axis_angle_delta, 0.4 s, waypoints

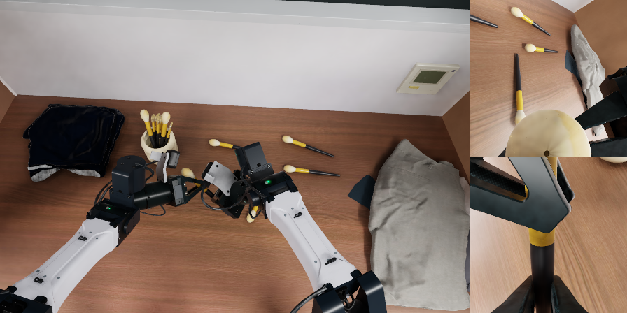R 337 1 167, 13 62 -78, 92 -37 -13, 12. L 359 45 197, 43 -82 -38, -34 -54 77, 21. Camera 65 -45 903, 47 0 -88, 5 -100 2

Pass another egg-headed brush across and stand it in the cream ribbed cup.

right position: 0.0 0.0 0.0; gripper: 0.8
left position: 0.0 -0.1 0.0; rotation: 0.60 0.10 -0.79 0.1; gripper: 1.5
